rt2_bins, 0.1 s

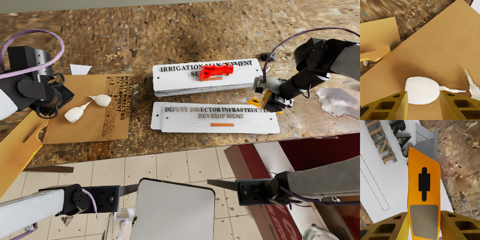R 303 -339 80, 3 20 -98, 92 -39 -5, 27. L 317 407 123, 35 50 -79, 78 -62 -5, 31. Camera 60 -2 557, 37 -2 -93, -4 -100 1

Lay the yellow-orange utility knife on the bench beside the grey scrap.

0 130 111 128 127 127 108 195 133 124 128 115 135 133 134
